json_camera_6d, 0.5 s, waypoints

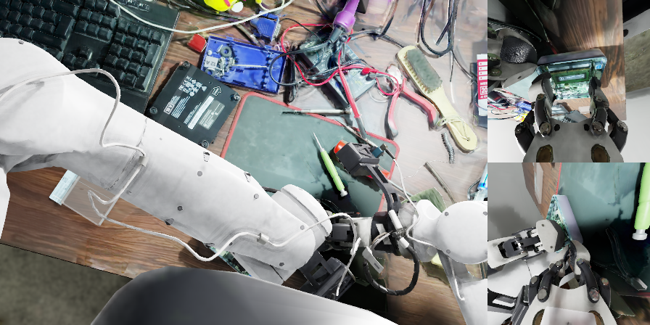R 93 100 964, -83 4 56, 56 1 83, 0. L 27 114 959, -5 14 99, -71 69 -13, 66. Camera 1008, 0 -19 -98
{"right": {"position": [0.093, 0.100, 0.964], "rotation": [-0.026, -0.999, 0.033, 0.561, 0.013, 0.828], "gripper": 0.000}, "left": {"position": [0.027, 0.114, 0.959], "rotation": [0.703, 0.708, -0.069, -0.710, 0.692, -0.131], "gripper": 0.066}}

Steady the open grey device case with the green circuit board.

{"right": {"position": [0.095, 0.103, 0.970], "rotation": [-0.023, -0.999, 0.046, 0.574, 0.024, 0.819], "gripper": 0.000}, "left": {"position": [0.028, 0.112, 0.952], "rotation": [0.720, 0.689, -0.083, -0.693, 0.710, -0.126], "gripper": 0.046}}
